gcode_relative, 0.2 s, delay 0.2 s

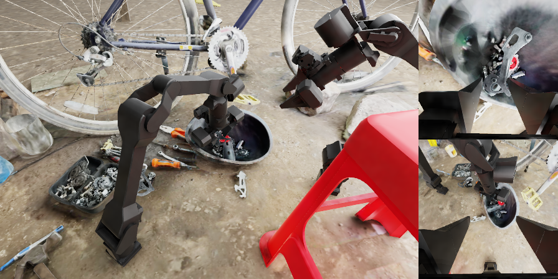R 118 -169 309, 41 54 -74, 79 -61 0, 86. L 247 -31 97, 20 -12 -97, 33 -93 18, 44. Camera -340 211 632, 72 -25 -65, -33 -94 0

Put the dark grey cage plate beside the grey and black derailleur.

T1 G91 G1 X0.0 Y0.0 Z0.0 A0.0 B0.0 C0.0 S86.0
T2 G91 G1 X-0.8 Y-0.5 Z11.3 A0.6 B0.2 C-0.2 S38.3
